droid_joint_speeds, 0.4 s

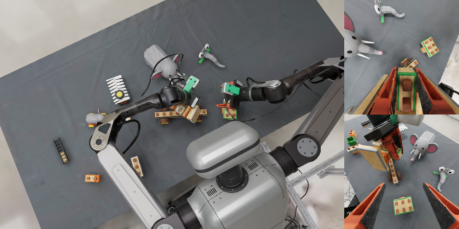R joints 35 107 -20 -41 -57 49, 309 -185 234, 48 52 -70, 74 -67 1, 78. L joints -37 168 -70 12 62 -37, 381 -81 187, 4 -47 -88, -89 -41 18, 31. Camera 151 139 1281, 18 -10 -98, -49 -87 0

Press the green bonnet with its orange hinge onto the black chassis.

[0.14, 0.05, -0.14, 0.38, -0.18, 0.00, 0.22, 0.02, 0.01, 0.01, -0.04, 0.06, 0.35, 0.81]
